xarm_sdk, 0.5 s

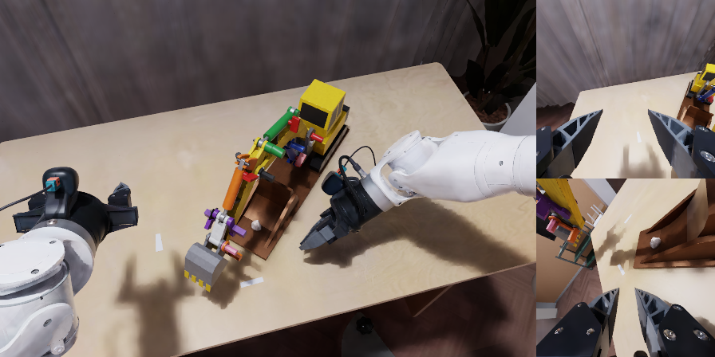R 384 -89 70, -16 80 -58, 66 -35 -66, 23. L 443 237 295, 82 -5 -57, -12 -99 -9, 68. Camera 84 62 819, 52 -12 -84, -23 -97 0
right.set_servo_cartesian([383.6, -89.1, 70.1, -131.3, -28.0, 33.7])
right.set_gripper_position(233)
left.set_servo_cartesian([442.5, 236.6, 294.8, -171.1, -55.1, -14.4])
left.set_gripper_position(679)

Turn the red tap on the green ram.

right.set_servo_cartesian([418.7, -128.7, 99.8, -145.7, -44.5, 35.3])
right.set_gripper_position(243)
left.set_servo_cartesian([463.5, 291.1, 255.0, -176.2, -61.7, -1.9])
left.set_gripper_position(687)
